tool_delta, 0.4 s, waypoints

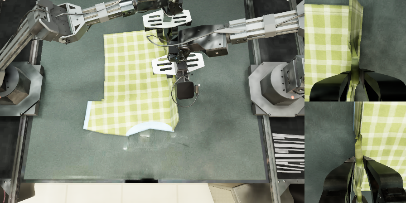R 71 749 306, -4 100 -1, -99 -5 -16, 10. L 44 763 447, 1 100 0, 99 -1 17, 12. Camera 862, 0 96 28, 100 0 0

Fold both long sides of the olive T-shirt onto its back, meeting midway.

R497498501500500500490 L500501491499500500488
